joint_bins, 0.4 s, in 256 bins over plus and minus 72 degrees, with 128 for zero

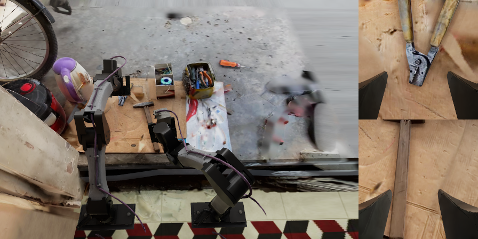R joints 43 93 43 23 21 13, 353 20 91, 86 29 -43, 30 -95 -4, 65. L joints 1 141 127 -44 -2 -2, 579 243 57, 54 4 -84, 6 -100 -1, 84. Camera -105 -46 946, 51 -2 -86, -2 -100 2

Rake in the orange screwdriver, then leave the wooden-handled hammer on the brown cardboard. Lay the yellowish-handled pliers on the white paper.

132 142 129 146 131 126 185 128 130 130 128 128 128 249
